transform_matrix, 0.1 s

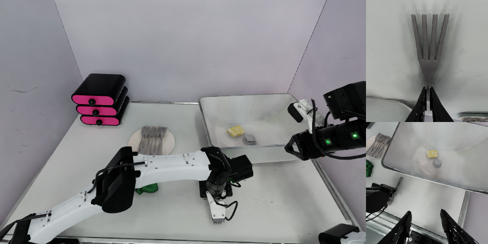R 218 -316 261, 52 21 -82, 38 -93 0, 50. L 197 -109 21, 24 -9 -97, -4 99 -10, 5. Camera -166 4 677, 75 1 -66, 3 -100 2
right matrix: 0.763 0.377 0.525 0.218 0.311 -0.926 0.215 -0.316 0.567 -0.001 -0.824 0.261; gripper: 0.050
left matrix: -0.970 -0.037 0.242 0.197 -0.061 0.994 -0.091 -0.109 -0.237 -0.103 -0.966 0.021; gripper: 0.005

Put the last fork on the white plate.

right matrix: 0.762 0.379 0.525 0.218 0.311 -0.925 0.216 -0.316 0.567 -0.001 -0.823 0.261
left matrix: -0.899 -0.367 0.240 0.201 -0.389 0.920 -0.046 -0.062 -0.204 -0.135 -0.970 0.096; gripper: 0.000
